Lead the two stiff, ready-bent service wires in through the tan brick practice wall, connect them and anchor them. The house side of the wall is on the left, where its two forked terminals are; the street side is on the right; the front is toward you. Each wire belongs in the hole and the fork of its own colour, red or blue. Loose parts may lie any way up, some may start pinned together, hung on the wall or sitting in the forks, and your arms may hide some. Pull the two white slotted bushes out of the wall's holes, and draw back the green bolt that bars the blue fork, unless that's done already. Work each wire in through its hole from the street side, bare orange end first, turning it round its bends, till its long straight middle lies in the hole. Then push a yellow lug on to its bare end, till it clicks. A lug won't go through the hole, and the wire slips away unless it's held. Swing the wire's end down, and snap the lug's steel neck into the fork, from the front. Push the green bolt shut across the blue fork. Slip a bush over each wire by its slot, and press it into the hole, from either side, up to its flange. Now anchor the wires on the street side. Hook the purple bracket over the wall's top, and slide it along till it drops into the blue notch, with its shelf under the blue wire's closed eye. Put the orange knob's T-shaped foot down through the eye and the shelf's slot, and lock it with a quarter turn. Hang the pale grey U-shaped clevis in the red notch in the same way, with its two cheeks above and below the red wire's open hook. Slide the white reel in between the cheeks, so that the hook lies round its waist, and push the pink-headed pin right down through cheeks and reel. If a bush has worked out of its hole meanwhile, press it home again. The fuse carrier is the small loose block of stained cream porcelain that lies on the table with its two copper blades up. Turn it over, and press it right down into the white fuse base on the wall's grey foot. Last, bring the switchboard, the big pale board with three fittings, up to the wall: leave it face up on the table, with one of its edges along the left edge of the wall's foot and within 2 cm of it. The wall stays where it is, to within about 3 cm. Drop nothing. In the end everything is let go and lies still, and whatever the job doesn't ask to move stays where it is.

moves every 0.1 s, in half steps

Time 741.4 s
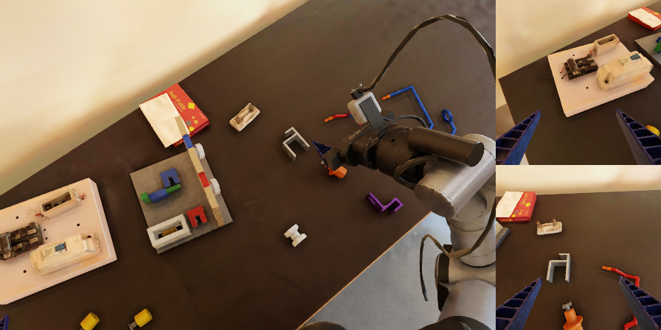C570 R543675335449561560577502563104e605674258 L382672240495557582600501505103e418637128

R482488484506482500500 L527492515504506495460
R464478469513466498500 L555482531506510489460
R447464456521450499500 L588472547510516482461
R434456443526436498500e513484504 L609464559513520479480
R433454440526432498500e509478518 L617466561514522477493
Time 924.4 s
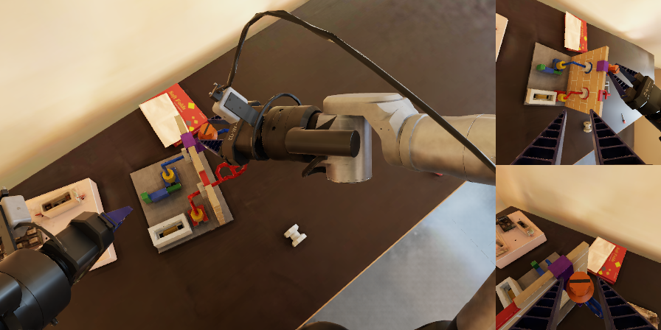C570 R477659324417549528534502594045e573578271 L451642280525570567561435545033e398608180

hold
hold
hold
R498500499502500501460
R500500500500500500460
R501502498498500499469
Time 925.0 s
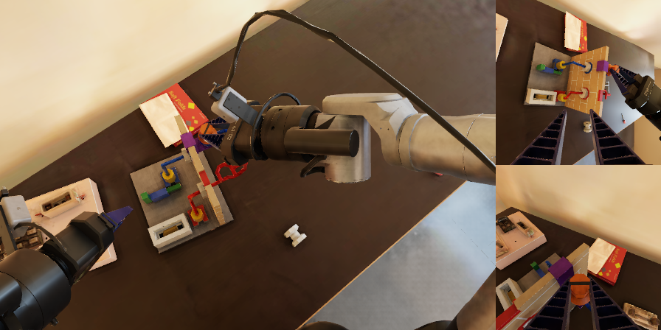C570 R476658324417548528534502594024e573578271 L451642280525570567561435545033e398608180

R502502501500500500477
R502502501500500500477
R503502499500500500477
hold
hold
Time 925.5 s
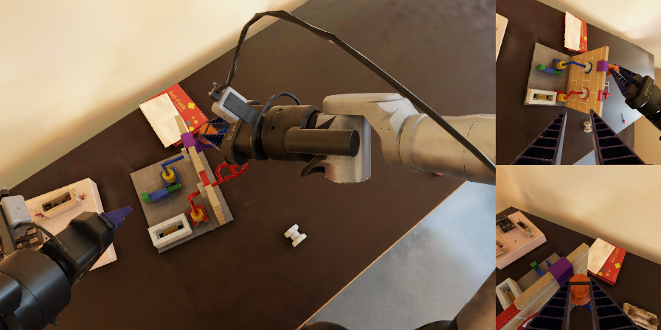C570 R477658324417548529533502594024e573578271 L451642280525570567561435545033e398608180

hold
hold
R501502498500486500490
R499500497500470500490
R501502503500468500490
R501502503503468499490
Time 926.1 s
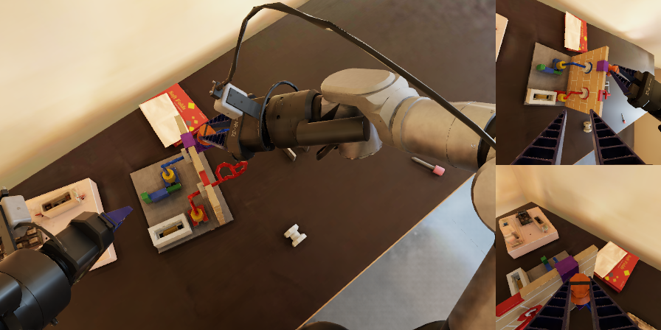C570 R476658323413548511513502599024e568580273 L451642280525570567561435545033e398608180

R503502503503468499490
R503502503502468501490e485536533
R503502503502466501490e490544537
R501500503500466500490
R499500502500466500490
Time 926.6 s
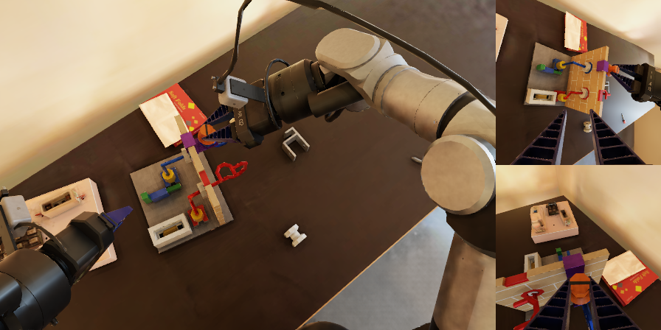C570 R476658322414547483481501598024e562590281 L451642280525570567561435545033e398608180

R499500502502466501490
R501500503502468501490
R501500503502468501490e474584536
R501500504502480501490e488556523
R498500506
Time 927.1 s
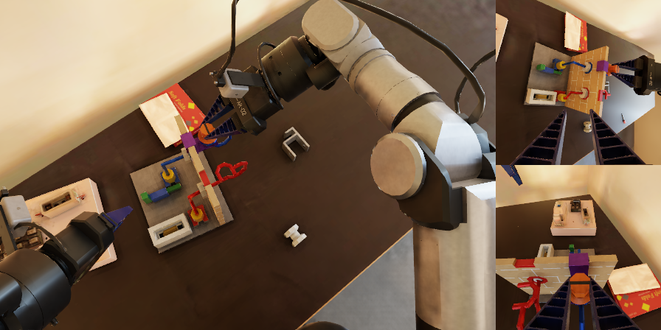C570 R477658322420547463458500591024e556605288 L451642280525570567561435545033e398608180

hold
hold
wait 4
R500500500500500500540
R500500500500500500540
R500500500500500500537
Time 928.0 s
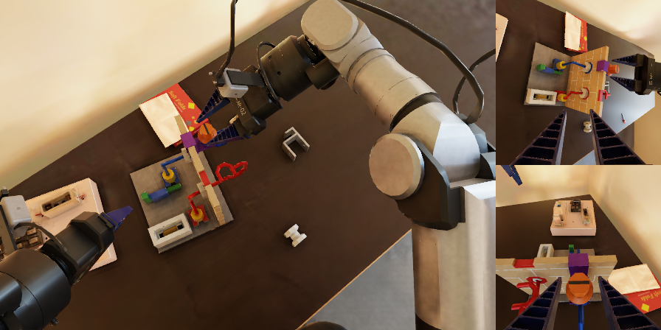C570 R476658322420547463458500591057e555605288 L451642280525570567561435545033e398608180

R500500500500500500517
hold
hold
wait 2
R524486510
R546474519
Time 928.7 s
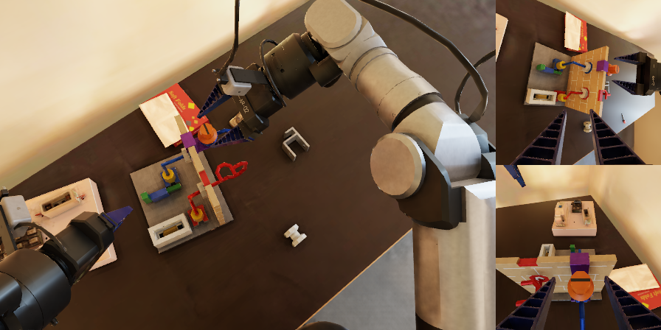C570 R479656323420547462458500591067e557604288 L451642280525570567561435545033e398608180

R555480526501510496500
R548494520502516494500
R542512505502528492500e583436472
R539532498503538490500e597430460
R537534483499542496500
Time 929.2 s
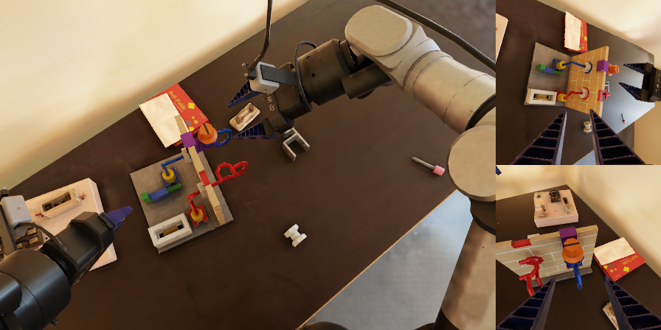C570 R491659328416553486483499599067e575594282 L451642280525570567561435545033e398608180

R549548484499548496500
R565560487499554497500
R567560488498554499500
R565558487497550501500
R559554488499546502500
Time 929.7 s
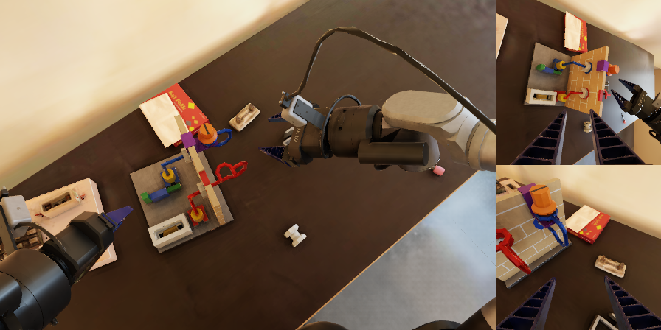C570 R508674329421554529533498594067e600592271 L451642280525570567561435545033e398608180

R550548489499540504500
R541540490499532504500
R544538495499532504500
R546540496499536504500
R551546498501540504500
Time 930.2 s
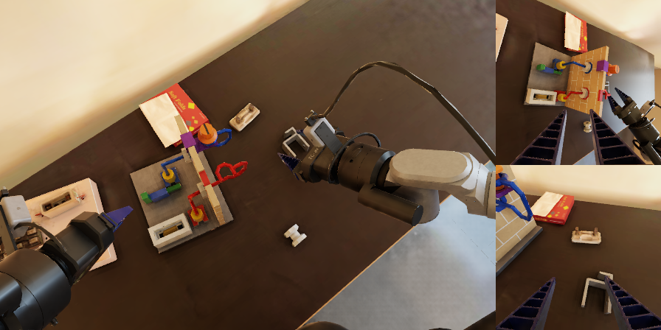C570 R521685330434551555564499577067e615608266 L451642280525570567561435545033e398608180

R552548494501538504500
R547542492499532502500
R538536493499526502500
R518522495499514502500
R504512493
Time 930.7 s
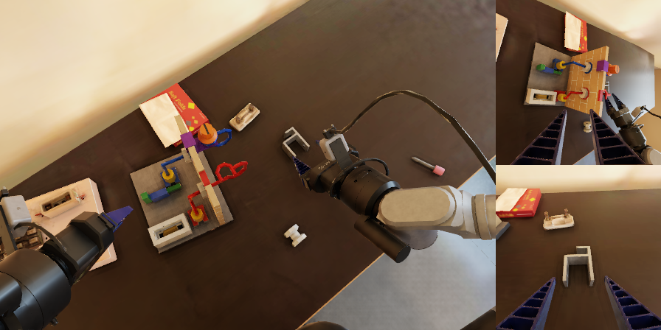C570 R531693330448550569580500560067e615611268 L451642280525570567561435545033e398608180

R499502496
hold
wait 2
R491510510
R482518522500498500500
R481520527
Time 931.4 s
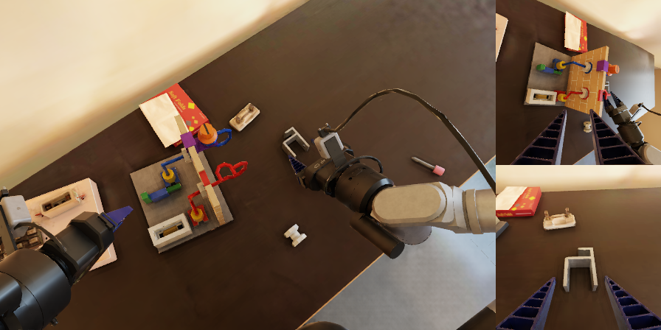C570 R528695332447550569579500561067e613612271 L451642280525570567561435545033e398608180

R481518527
R481516525
R484514524
R491506514
R496500505
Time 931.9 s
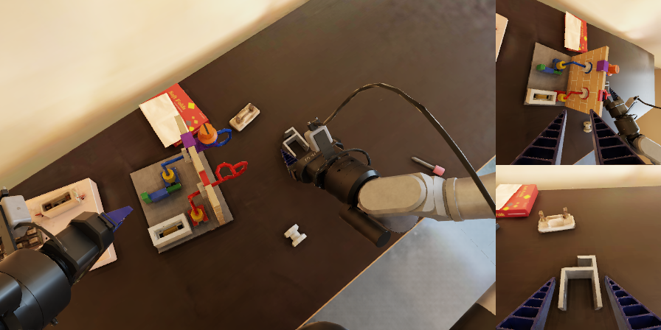C570 R525699336447550569579500561067e608615276 L451642280525570567561435545033e398608180

hold
hold
R499498502500500500460
R499498502500500500460
R497498501500498500460
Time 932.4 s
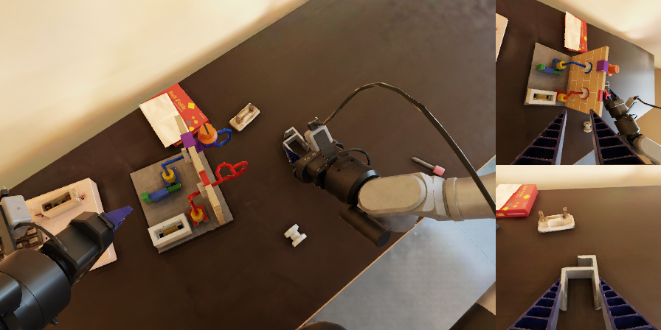C570 R525699337447550569579501561046e608615276 L451642280525570567561435545033e398608180

R497498501500498500460
R499498502500500500460
R500498500500500500460
hold
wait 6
R500470500
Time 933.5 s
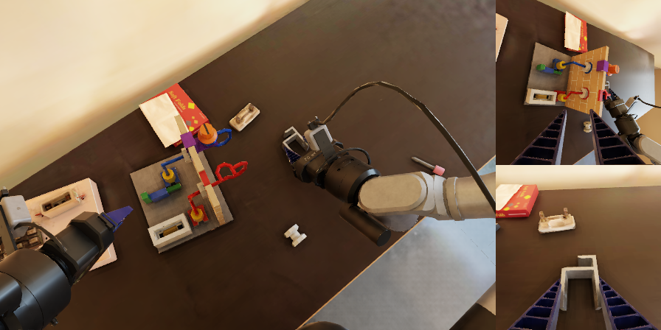C570 R525698336447550568579501561046e609614275 L451642280525570567561435545033e398608180

R500442500
R499412508511494497490
R502400513519490494490
R506388519526488492490
R506378519532484492490
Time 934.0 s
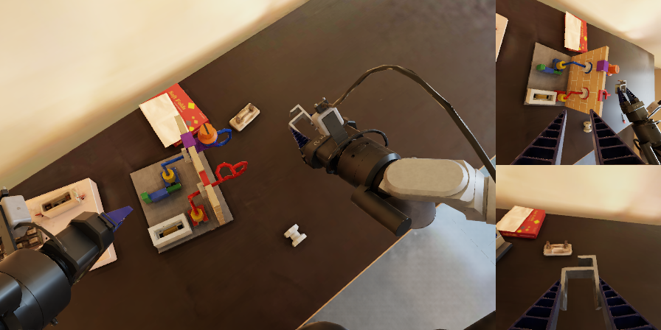C570 R526674339444543571573486566046e616607265 L451642280525570567561435545033e398608180

R507374517535484490490
R504372514535484490490
R499370508537480489490
R499370504540480488490
R495374496542478488490
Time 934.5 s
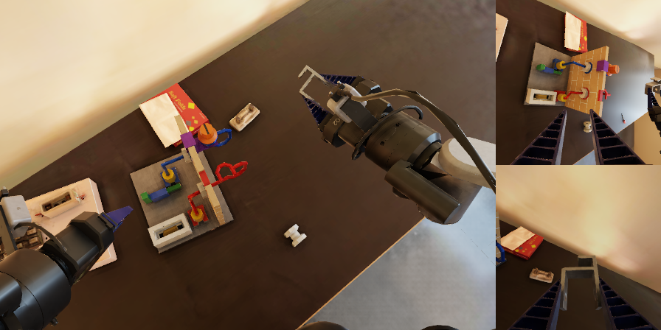C570 R527641341435526571557454568046e624608252 L451642280525570567561435545033e398608180

R489380488544476487490
R485408481542476486490
R478434472540474488490
R466466462538474487490
R458488455540472488490
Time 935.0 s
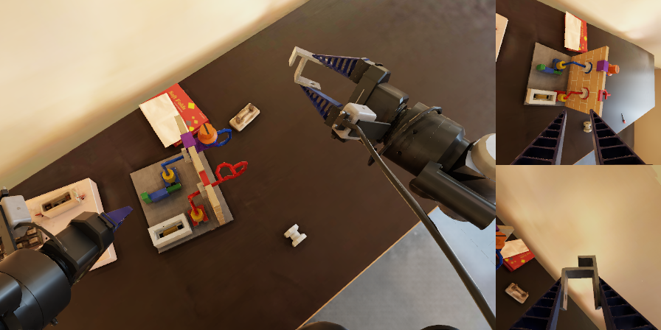C570 R520623333421509560533423554046e627611248 L451642280525570567561435545033e398608180

R452512447533472490490
R455526450528476492490
R452534447525476493490
R450540446525476493490
R445552436528474492490
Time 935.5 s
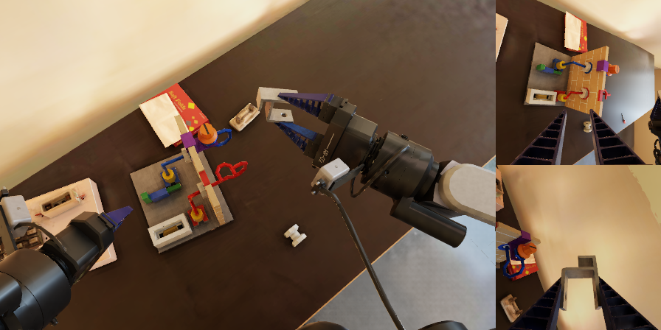C570 R508630319409501542515407535046e628626252 L451642280525570567561435545033e398608180

R439564428530472493490
R437574421529470495490
R439578421529470495490
R448576428527472494490
R455574433525476493490
